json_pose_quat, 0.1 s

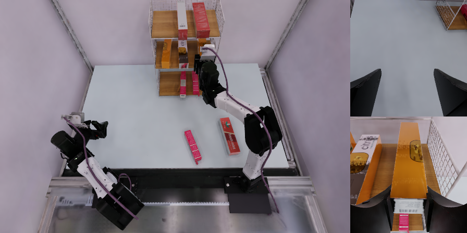R 526 -112 292, 100 0 4, -1 -100 3, 39. L 248 379 180, 97 -16 -16, -14 -98 12, 84. Camera -173 9 947, 50 1 -86, 0 -100 -2
{"right": {"position": [0.526, -0.112, 0.292], "rotation": [0.012, 0.694, 0.009, 0.720], "gripper": 0.039}, "left": {"position": [0.248, 0.379, 0.180], "rotation": [0.093, 0.763, -0.016, 0.640], "gripper": 0.084}}

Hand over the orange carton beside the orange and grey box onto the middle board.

{"right": {"position": [0.543, -0.108, 0.275], "rotation": [0.001, 0.691, 0.014, 0.723], "gripper": 0.000}, "left": {"position": [0.247, 0.381, 0.171], "rotation": [0.090, 0.763, -0.017, 0.640]}}
